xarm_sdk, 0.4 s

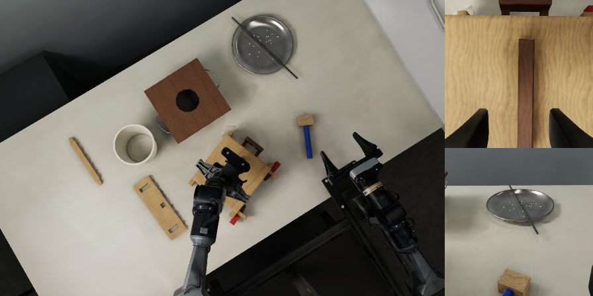R 177 -296 172, 97 -1 -26, -2 -100 -4, 100. L 271 12 173, 13 -31 -94, -93 -37 -1, 41. Camera 247 52 1331, 8 -5 -100, -52 -86 0
right.set_servo_cartesian([176.9, -295.9, 171.7, -171.8, -74.8, -9.1])
right.set_gripper_position(850)
left.set_servo_cartesian([270.7, 11.8, 172.7, -179.6, -19.7, -68.5])
left.set_gripper_position(349)

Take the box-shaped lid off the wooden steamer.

left.set_servo_cartesian([267.7, 7.0, 173.9, -180.3, -19.8, -69.1])
left.set_gripper_position(342)
